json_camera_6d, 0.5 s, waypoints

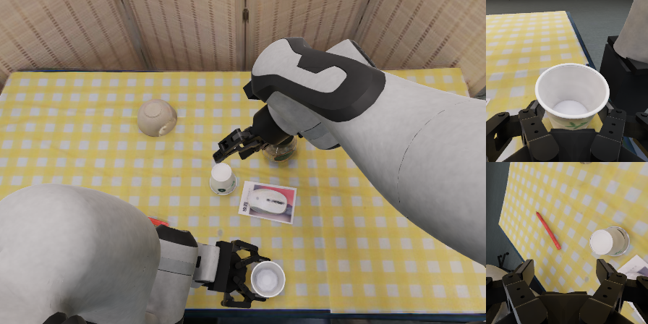R -25 -14 721, -65 47 60, 63 -10 77, 75. L 48 262 751, 86 32 41, -15 91 -40, 63. Camera 851, 0 -40 -92
{"right": {"position": [-0.025, -0.014, 0.721], "rotation": [-0.416, -0.880, 0.232, 0.634, -0.098, 0.767], "gripper": 0.075}, "left": {"position": [0.048, 0.262, 0.751], "rotation": [0.496, -0.280, -0.822, -0.148, 0.906, -0.397], "gripper": 0.063}}

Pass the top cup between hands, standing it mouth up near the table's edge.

{"right": {"position": [-0.044, -0.009, 0.755], "rotation": [-0.477, -0.831, 0.287, 0.835, -0.325, 0.445], "gripper": 0.075}, "left": {"position": [0.055, 0.261, 0.773], "rotation": [0.503, -0.269, -0.821, -0.160, 0.905, -0.395], "gripper": 0.063}}
